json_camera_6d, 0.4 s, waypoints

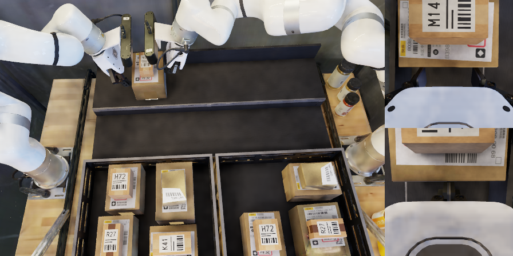R -79 -200 1001, -30 43 85, -7 -90 43, 0. L -218 -185 1006, 40 37 84, 8 90 -44, 77. Camera 988, -2 -43 -90
{"right": {"position": [-0.079, -0.200, 1.001], "rotation": [-0.951, -0.070, -0.303, -0.072, -0.898, 0.433], "gripper": 0.000}, "left": {"position": [-0.218, -0.185, 1.006], "rotation": [0.913, -0.240, -0.329, 0.078, 0.896, -0.436], "gripper": 0.077}}

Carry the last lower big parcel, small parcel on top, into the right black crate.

{"right": {"position": [-0.083, -0.201, 0.990], "rotation": [-0.945, -0.073, -0.319, -0.077, -0.899, 0.432], "gripper": 0.000}, "left": {"position": [-0.215, -0.188, 0.998], "rotation": [0.912, -0.239, -0.333, 0.078, 0.899, -0.431], "gripper": 0.078}}
